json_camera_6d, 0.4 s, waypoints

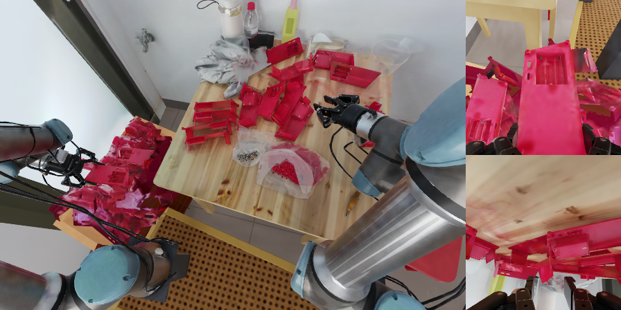R 297 -173 754, -40 -49 77, -80 60 -3, 39. L -519 76 872, 59 40 70, -14 91 -39, 74. Camera 921, -8 -41 -91
{"right": {"position": [0.297, -0.173, 0.754], "rotation": [0.448, 0.633, 0.632, -0.802, 0.597, -0.029], "gripper": 0.039}, "left": {"position": [-0.519, 0.076, 0.872], "rotation": [0.793, -0.131, -0.595, -0.144, 0.909, -0.392], "gripper": 0.074}}

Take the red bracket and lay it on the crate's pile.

{"right": {"position": [0.297, -0.170, 0.765], "rotation": [0.451, 0.634, 0.629, -0.801, 0.598, -0.029], "gripper": 0.040}, "left": {"position": [-0.516, 0.092, 0.905], "rotation": [0.794, -0.131, -0.594, -0.143, 0.909, -0.392], "gripper": 0.050}}
